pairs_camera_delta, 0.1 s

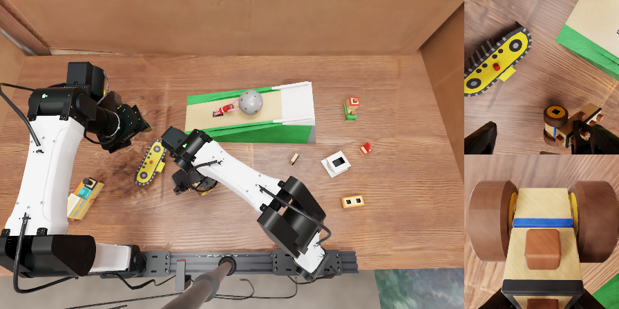R -64 56 781, 7 24 97, -53 -82 24, 31. L -245 -52 679, 27 13 95, 82 -56 -15, 64. Camera 850, 0 -33 -95

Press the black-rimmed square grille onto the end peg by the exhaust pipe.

R: position x=+9 y=+8 z=+22 rotation rx=+0.5 ry=+3.8 rz=-1.4 grip=-31 | L: position x=+0 y=+0 z=+0 rotation rx=+0.0 ry=+0.0 rz=+0.1 grip=+1
